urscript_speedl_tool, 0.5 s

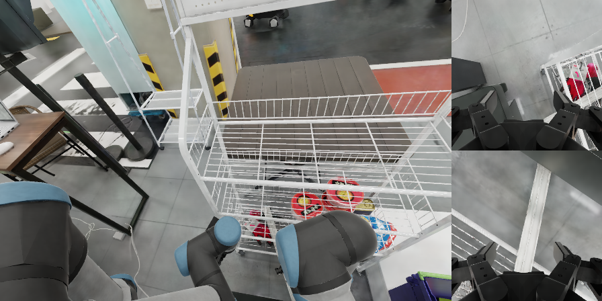R 106 1154 169, 8 100 3, -92 8 -39, 75. L -155 823 195, -21 97 7, 49 4 87, 75. Camera 1400, -14 75 64, 98 19 0

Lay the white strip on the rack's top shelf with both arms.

speedl(in_tool([-0.011, 0.010, 0.052, -0.06, 0.01, 0.14]), a=5) # right
rq_move(30) # right
speedl(in_tool([-0.013, 0.002, 0.028, 0.01, 0.00, -0.15]), a=5) # left
rq_move(30) # left
